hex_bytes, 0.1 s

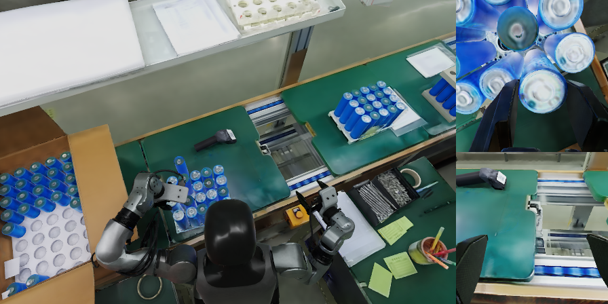R 271 903 345, -43 28 86, 90 3 44, 82. L -194 882 289, 24 97 -2, -16 2 -99, 37. Camera 1059, -1 88 48, 100 1 0

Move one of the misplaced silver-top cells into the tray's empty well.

8008008008008008000008098058227EE7FE8C9BA9
